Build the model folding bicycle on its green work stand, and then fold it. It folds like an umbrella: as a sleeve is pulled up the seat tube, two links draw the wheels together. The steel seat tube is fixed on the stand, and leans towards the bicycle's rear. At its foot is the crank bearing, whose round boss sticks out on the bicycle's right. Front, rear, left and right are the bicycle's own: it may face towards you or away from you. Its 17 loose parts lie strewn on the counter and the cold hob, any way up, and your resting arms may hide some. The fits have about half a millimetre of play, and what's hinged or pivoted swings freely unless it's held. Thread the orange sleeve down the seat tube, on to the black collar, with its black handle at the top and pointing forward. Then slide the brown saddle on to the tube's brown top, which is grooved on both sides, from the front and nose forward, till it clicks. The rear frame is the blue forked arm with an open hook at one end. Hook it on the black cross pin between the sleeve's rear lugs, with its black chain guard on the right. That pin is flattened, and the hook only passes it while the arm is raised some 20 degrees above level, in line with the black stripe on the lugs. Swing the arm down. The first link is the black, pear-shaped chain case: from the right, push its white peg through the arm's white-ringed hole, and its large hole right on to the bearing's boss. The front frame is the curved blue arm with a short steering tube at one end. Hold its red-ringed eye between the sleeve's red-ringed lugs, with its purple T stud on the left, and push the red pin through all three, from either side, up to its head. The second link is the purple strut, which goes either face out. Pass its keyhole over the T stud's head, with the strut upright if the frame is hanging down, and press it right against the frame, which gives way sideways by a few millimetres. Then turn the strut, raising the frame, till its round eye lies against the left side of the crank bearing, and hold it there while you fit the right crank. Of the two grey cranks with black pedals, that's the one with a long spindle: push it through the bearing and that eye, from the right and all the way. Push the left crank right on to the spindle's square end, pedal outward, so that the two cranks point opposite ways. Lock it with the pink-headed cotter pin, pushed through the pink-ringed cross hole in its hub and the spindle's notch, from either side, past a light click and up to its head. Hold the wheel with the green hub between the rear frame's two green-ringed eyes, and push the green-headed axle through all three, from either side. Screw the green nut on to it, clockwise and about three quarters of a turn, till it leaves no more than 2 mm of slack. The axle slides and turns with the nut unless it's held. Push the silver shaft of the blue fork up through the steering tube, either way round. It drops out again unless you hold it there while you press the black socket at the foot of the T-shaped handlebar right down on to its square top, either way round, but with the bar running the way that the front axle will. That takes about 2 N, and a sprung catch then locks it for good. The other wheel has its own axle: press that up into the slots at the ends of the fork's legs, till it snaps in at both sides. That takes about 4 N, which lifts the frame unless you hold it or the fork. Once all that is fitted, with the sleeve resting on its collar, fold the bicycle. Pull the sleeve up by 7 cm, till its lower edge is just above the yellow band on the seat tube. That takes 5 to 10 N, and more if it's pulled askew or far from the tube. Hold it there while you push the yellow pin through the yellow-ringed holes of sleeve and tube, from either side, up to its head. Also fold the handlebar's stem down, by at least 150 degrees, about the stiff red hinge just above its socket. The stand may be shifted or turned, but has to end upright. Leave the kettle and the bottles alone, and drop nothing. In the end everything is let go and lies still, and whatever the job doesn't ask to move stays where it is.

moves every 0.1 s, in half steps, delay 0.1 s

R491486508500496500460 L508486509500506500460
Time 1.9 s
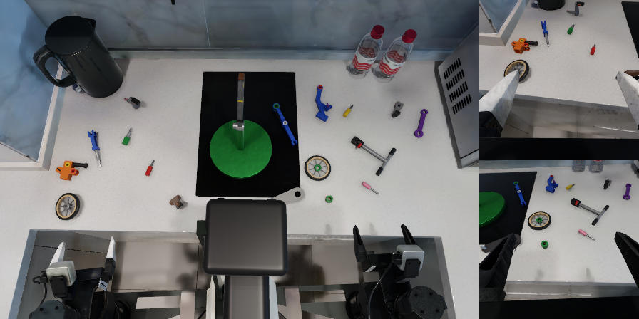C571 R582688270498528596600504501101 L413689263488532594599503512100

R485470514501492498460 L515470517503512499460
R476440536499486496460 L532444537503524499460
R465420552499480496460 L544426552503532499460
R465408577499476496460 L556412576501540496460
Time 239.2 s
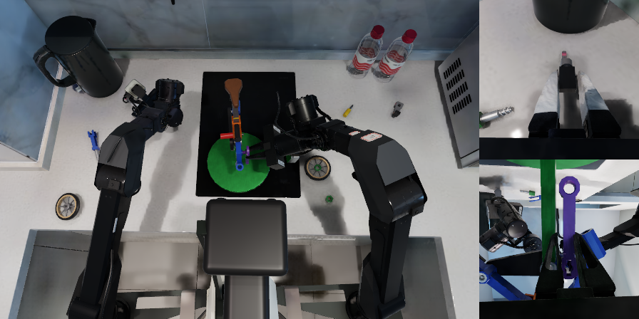C571 R506700320414551494508501400011 L417722373427547550556499583015

R495498494
R494496494
R493498496
R492498499
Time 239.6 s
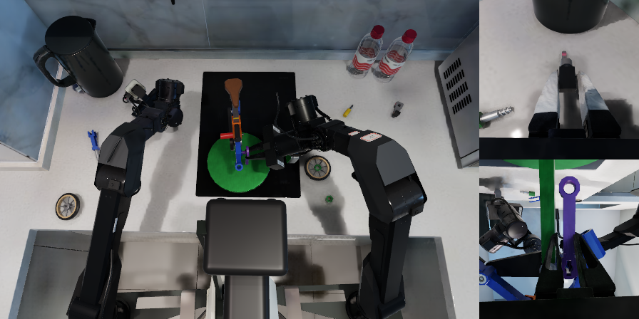C571 R506700319414551493508500400011 L417722373427547550556499583015

R492502499
R490506497
R492502493
R491498489
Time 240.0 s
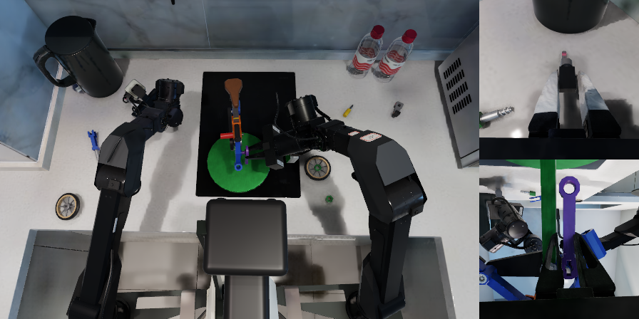C571 R506700320414551494507500400011 L417722373427547550556499583015

R490496491
R488496492
R488496492
R488496492
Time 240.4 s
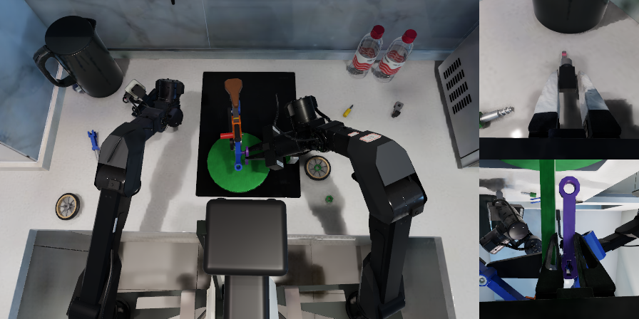C571 R506700320415552494507500400011 L417722373427547550556499583015

R488496492
R488498492
R488496492
R488496492
R488496492
R488496492
R497498495
R506500500
R508500501
R508500502
R504500501
R503502503
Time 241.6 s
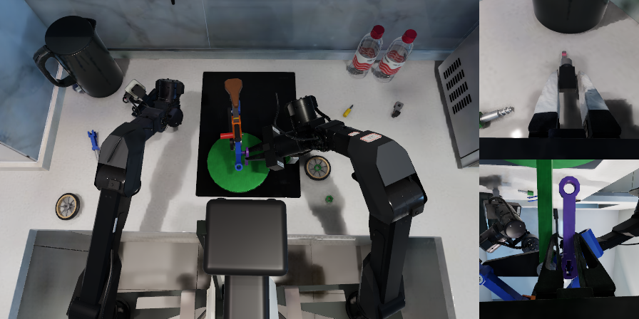C571 R506700319414551493509500400011 L417722373427547550556499583015

R503502503
R503500503
R503500503
R503502503
R503502503
R503502503
R503502503
R504502501
R503502503
R503502503
R504502501
R503502503
R503500503
R503502503
R503502503
R503502503
R504502501
R503502503
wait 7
R498500499500498500490
R494502498
R494498498
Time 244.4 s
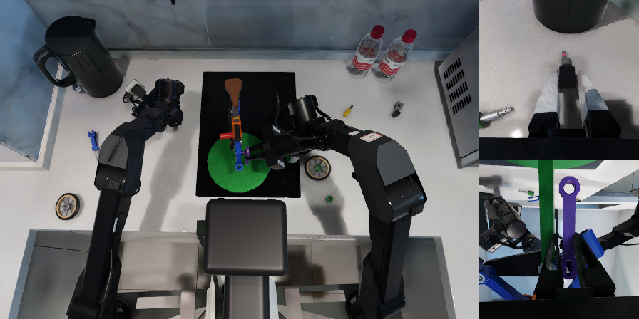C571 R506700319414551493509501400011 L417722373427547550556499583015

R494492498
R495496503
R496506505
R498510506
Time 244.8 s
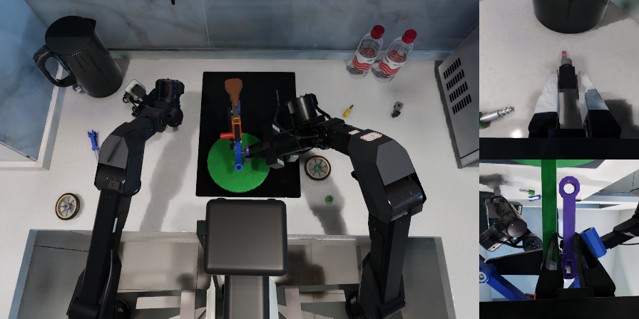C571 R506699320414551493509501400011 L417722373427547550556499583015

R497508495
R493504487
R494502486
R493494487
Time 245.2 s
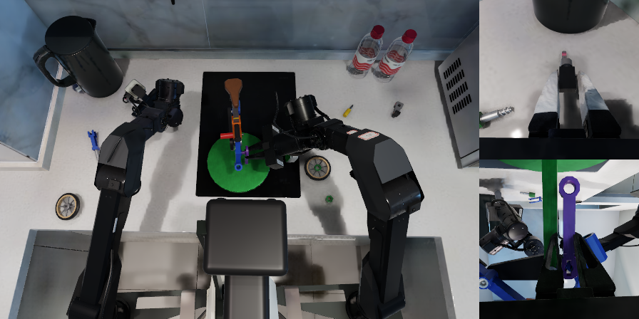C571 R506701320414551493508500400011 L417722373427547550556499583015

R493484489
R492484491
R492490498
R492494504
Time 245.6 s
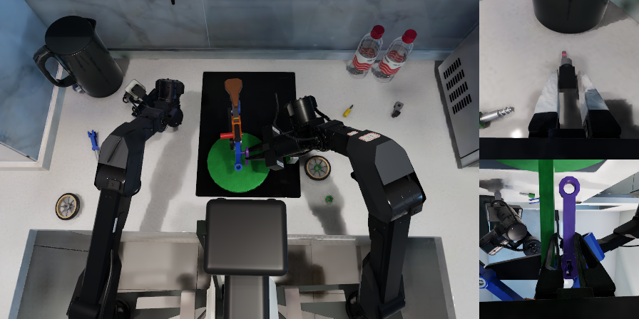C571 R506701319415552493508500400011 L417722373427547550556499583015

R489500501
R489506496
R489506494
R488500490
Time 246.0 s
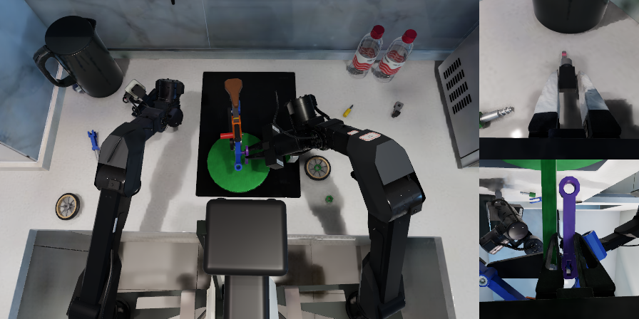C571 R506700320415552494508500400011 L417722373427547550556499583015

R500500500500500500490
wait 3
R499496496
R502494492500496500490
R502494492
